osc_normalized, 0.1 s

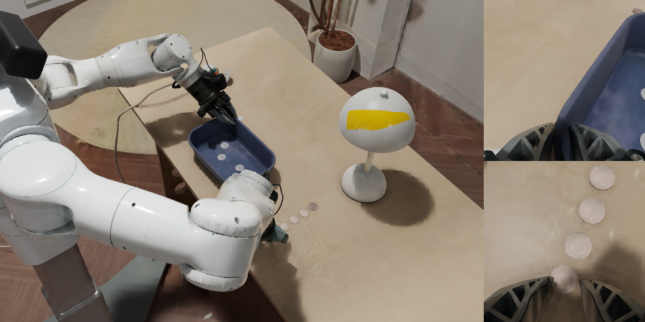R 416 -217 1, 29 13 -95, 40 -92 0, 33. L 560 130 47, 38 -60 -71, -83 -56 4, 11. Camera -43 -792 1086, 38 55 -74, 82 -57 0

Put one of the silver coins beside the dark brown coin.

[0.002, 0.008, 0.094, 0.000, 0.000, 0.000, 0.21, 0.000, 0.000, 0.000, 0.000, 0.000, 0.000, 0.92]
